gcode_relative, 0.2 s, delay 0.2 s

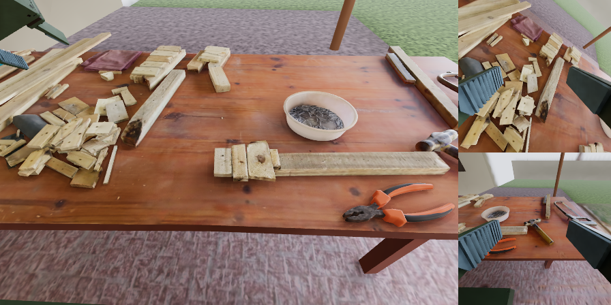R 260 -467 208, 94 2 -34, 2 -100 0, 86. L 539 369 200, 77 1 -63, 32 -87 38, 86. Base. Head 2 45. Camera 139 4 351, 70 3 -71, 4 -100 0

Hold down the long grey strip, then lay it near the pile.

T1 G91 G1 X0.0 Y0.0 Z0.0 A0.0 B0.0 C0.0 S82.4
T2 G91 G1 X0.0 Y0.0 Z0.0 A0.0 B0.0 C0.0 S82.2
